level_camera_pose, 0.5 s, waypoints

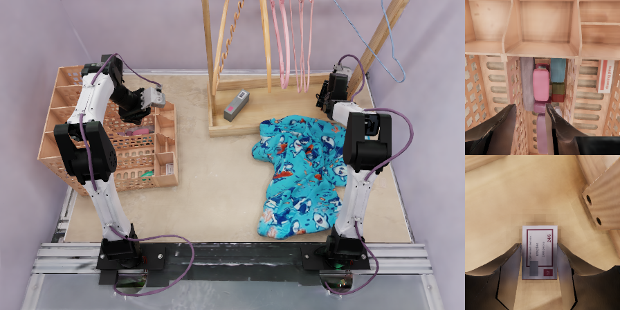R 376 914 736, 25 59 77, 95 0 -31, 36. L -311 825 595, 37 91 16, 13 12 -98, 31. Camera 953, 0 88 48, 100 0 0
R594728434525559577595500469036 L422706399537591516513512402031

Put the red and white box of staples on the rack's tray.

R594731435526559576595500468054 L423707397538592513512509401031
